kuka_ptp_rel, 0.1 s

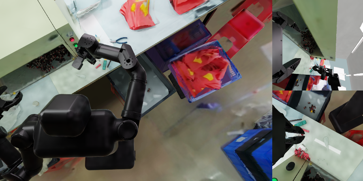R joints 83 -167 -75 -80 -5 4 76, 473 35 60, 0 0 -100, 47 88 0, 7. L joints 42 12 74 -141 39 37 -61, 261 451 196, 89 -34 -29, -36 -93 -1, 94. Camera 2 -260 1117, 24 -1 -97, -2 -100 0

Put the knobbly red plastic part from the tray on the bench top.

R: PTP_REL {A1 1.35, A2 -0.21, A3 -0.82, A4 0.81, A5 1.16, A6 -0.18, A7 0.27}
R: GRIP(0.0)
